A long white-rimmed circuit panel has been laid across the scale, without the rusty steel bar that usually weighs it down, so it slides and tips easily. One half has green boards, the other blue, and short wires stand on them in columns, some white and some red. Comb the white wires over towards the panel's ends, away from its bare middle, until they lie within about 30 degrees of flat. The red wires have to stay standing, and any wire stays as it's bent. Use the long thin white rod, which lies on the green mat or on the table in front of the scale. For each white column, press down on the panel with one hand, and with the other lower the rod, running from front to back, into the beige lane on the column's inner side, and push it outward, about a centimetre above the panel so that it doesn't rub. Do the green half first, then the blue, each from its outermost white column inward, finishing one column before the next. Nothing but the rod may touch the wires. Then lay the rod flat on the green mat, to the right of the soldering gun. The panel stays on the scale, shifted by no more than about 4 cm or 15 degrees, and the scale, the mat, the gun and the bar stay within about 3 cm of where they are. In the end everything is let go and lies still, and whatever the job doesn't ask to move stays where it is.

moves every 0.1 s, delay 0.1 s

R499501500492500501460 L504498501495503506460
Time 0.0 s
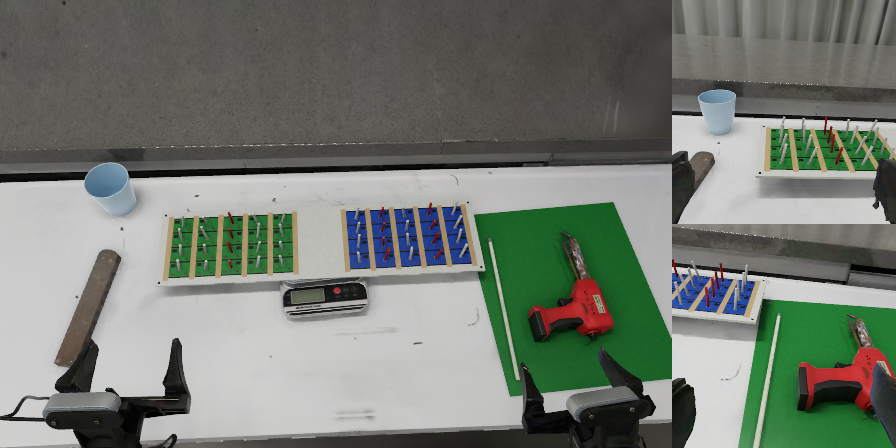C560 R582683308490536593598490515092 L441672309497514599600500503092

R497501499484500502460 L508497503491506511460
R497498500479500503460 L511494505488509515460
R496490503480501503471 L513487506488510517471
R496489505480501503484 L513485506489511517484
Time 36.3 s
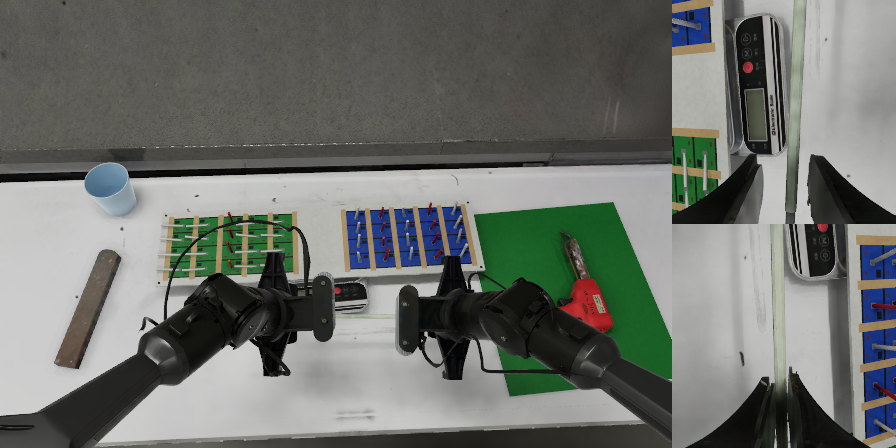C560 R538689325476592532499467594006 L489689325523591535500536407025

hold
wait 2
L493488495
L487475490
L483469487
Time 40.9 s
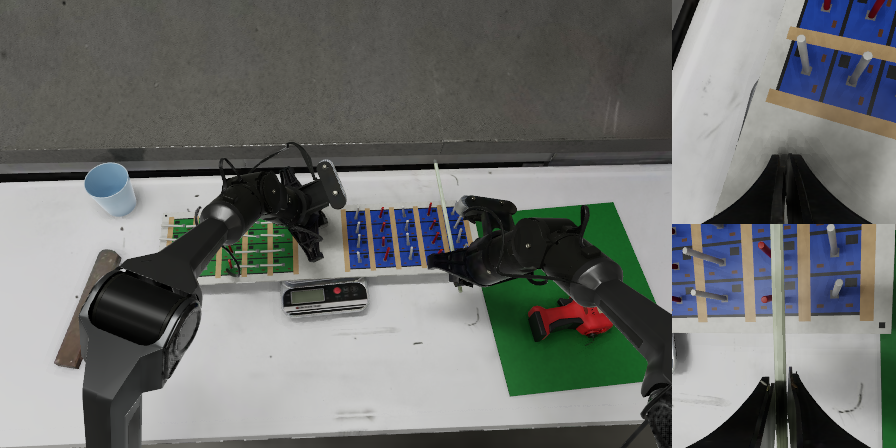C560 R552695345473594521596526507006 L499705373538586534533522408000

R502498499 L500502497
R502498499 L499502498
R501498499 L499502498
R500497500
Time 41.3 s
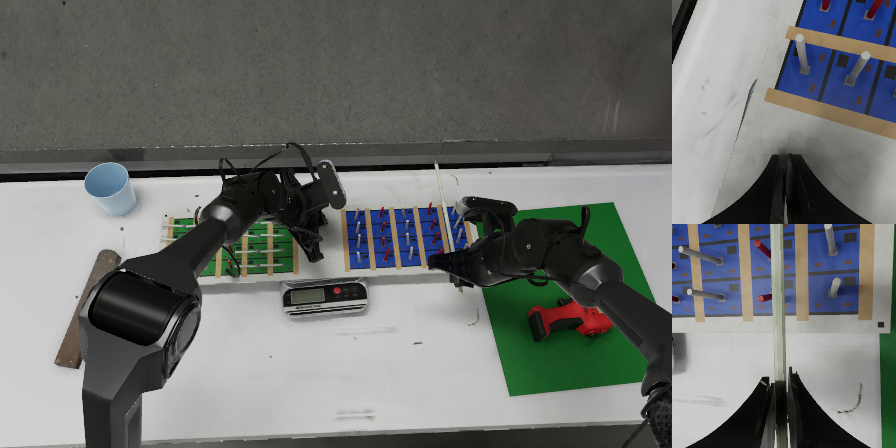C560 R552695345473594521596526507006 L499705372538586534533521408000

R500497501
R500497500
hold
hold
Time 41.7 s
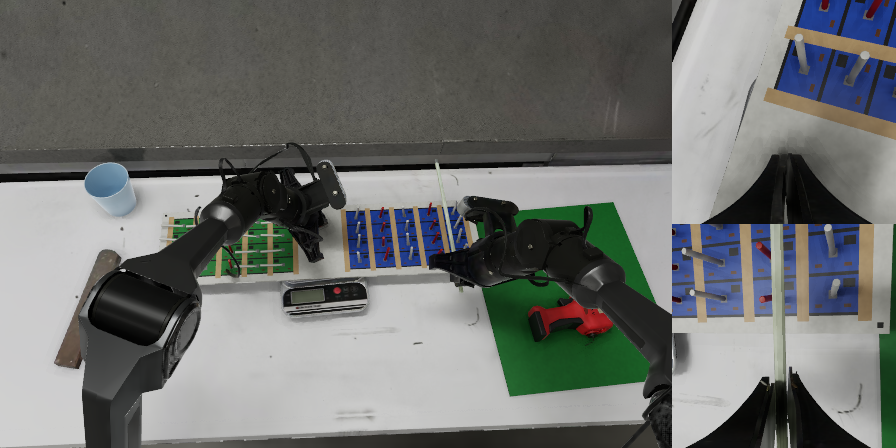C560 R552694345473594522596526507006 L499705372538586534533521408000

hold
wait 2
R501509500
R503517500501500499495
R503525501
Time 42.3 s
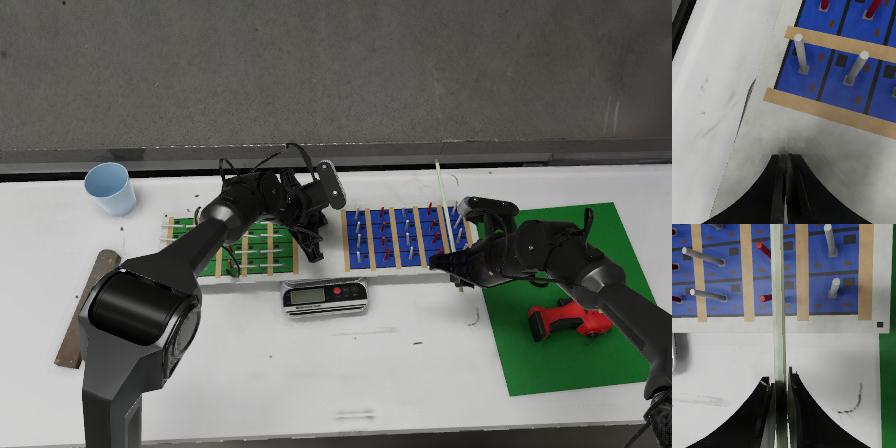C560 R553696345473594522596526507006 L499705372538586534533521408000

R503530501
R507524502
R512516502
R516509503
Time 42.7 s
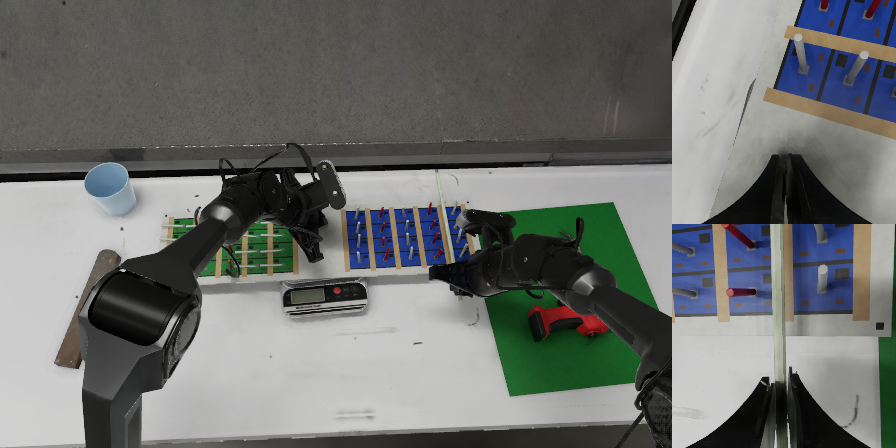C560 R555703345473593523596526507006 L499705372538586534533521408000

R518507502
R512506500
R511506499
R510505499
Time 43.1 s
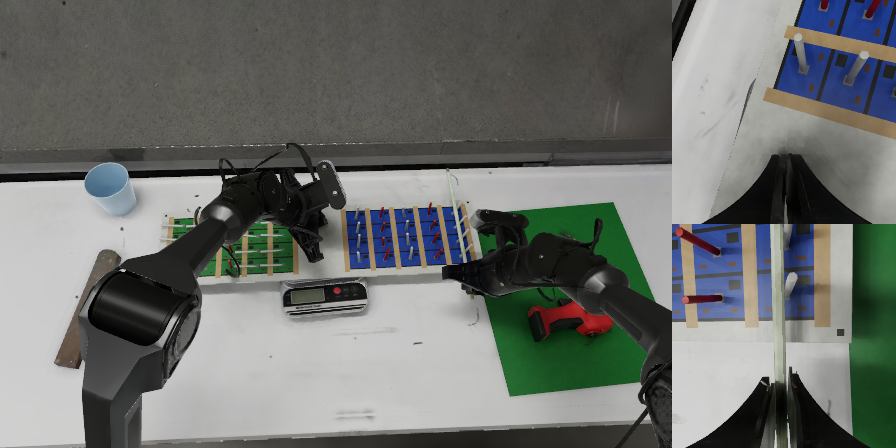C560 R559704345473593524596526508006 L499705372538586534533521408000

R511505499
R507505499
R506505498
R507505498
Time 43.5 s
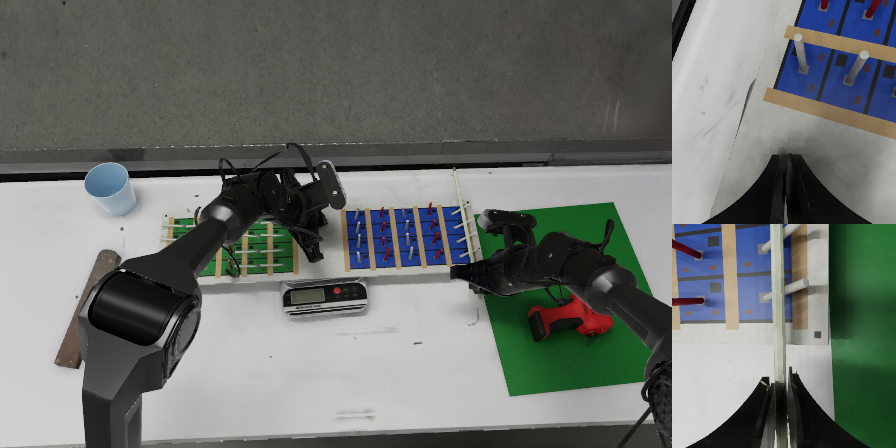C560 R563704346473593525596526508006 L499705372538586534533521408000

R508505498
R509505497
R506505497
R502505496497500500495
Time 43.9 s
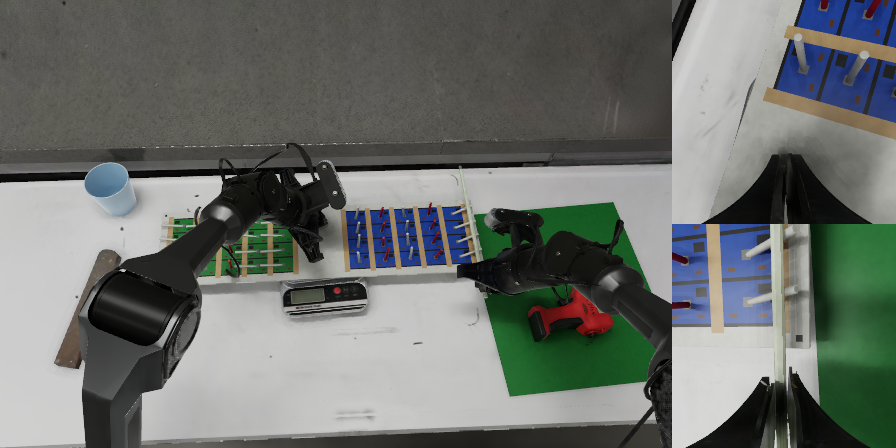C560 R565704347473593525596526508006 L499705372538586534533521408000

R499505495497500500495
R499505495497500500495
R499505495497500500495
R499505495497500500495
R499504496
R499504496
R499502497
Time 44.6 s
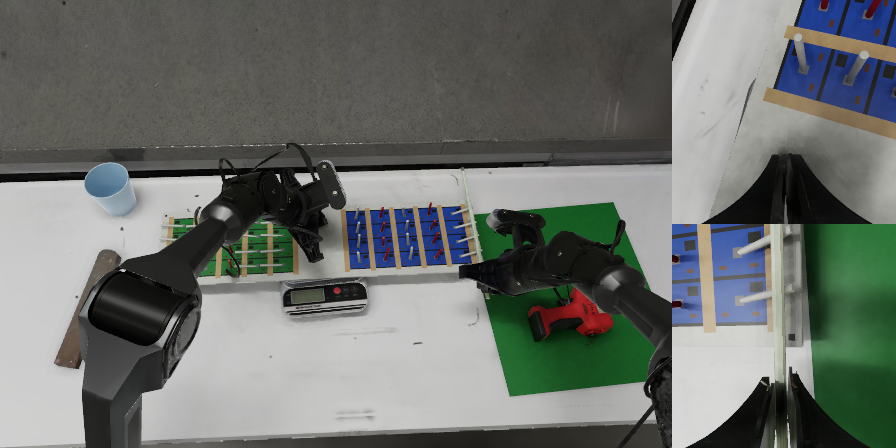C560 R565705346473593524596526507006 L499705372538586534533521408000

R499501498
hold
hold
hold
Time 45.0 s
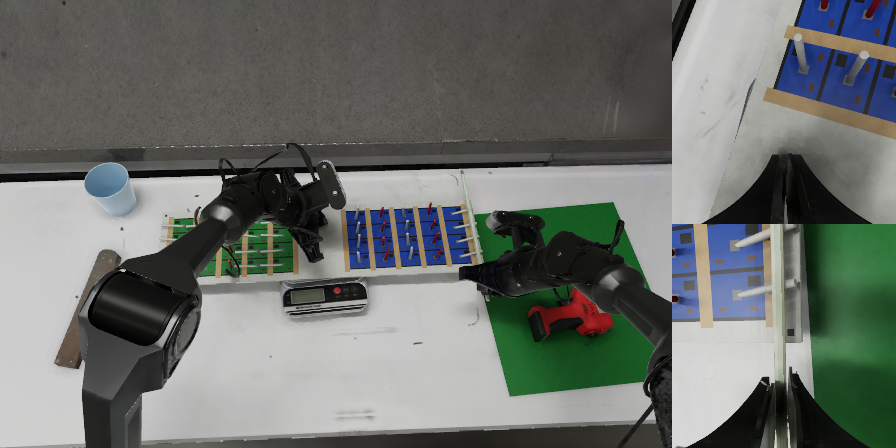C560 R565705345473594523596526506006 L499705372538586534533521408000

hold
R497485500
R494471499
R491458500501499501495
R493464503
R483472502
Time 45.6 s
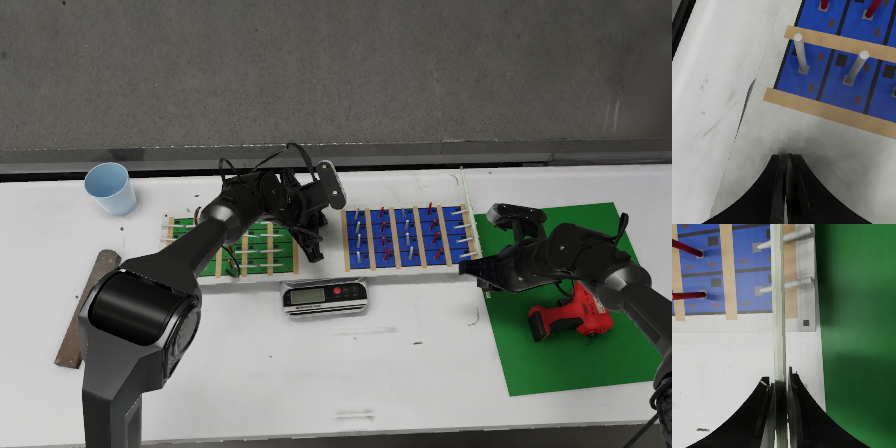C560 R564697345473594522596526506006 L499705372538586534533521408000

R472477501
R463476500
R474481502
R472487503
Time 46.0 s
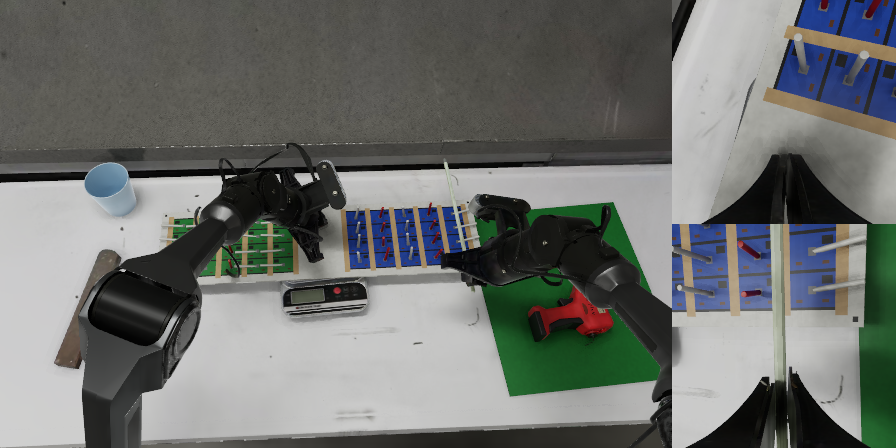C560 R553692344473594520596526507006 L499705372538586534533521408000

R467491503
R463492503502501501495
R460495504
R459497505503501502495
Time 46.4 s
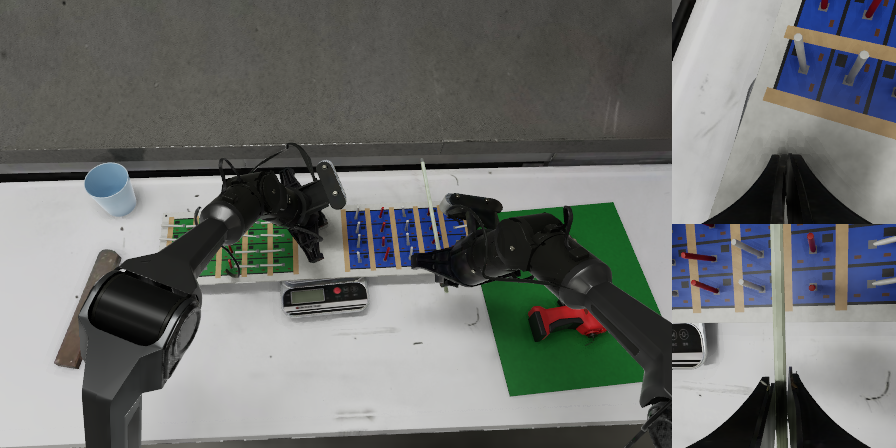C560 R543691342473594519596526507006 L499705372538586534533521408000

R461498505503501502495
R472509507504501502495
R482519509505501502495
R491527510505500501495
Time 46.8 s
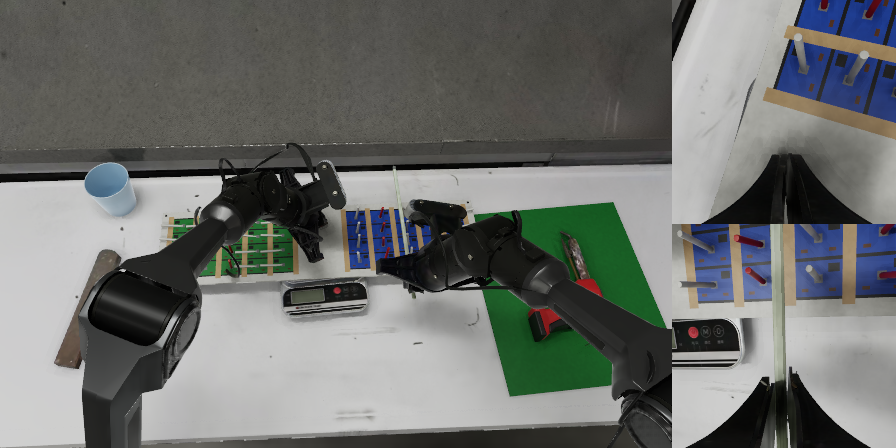C560 R533697341474595518596526506006 L499705372538586533533521408000

R496531509505500501495
R503520509505500501495
R509508510505500502495
R512498510505500502495
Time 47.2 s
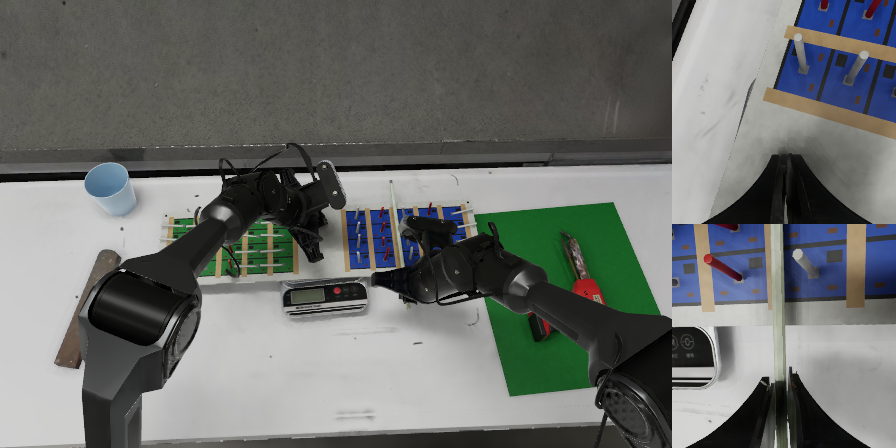C560 R534705341475595518597524507006 L499705372538586533533521408000

R516495511505500502495
R518494510504501502495
R519493509504501502495
R520494509504502502495
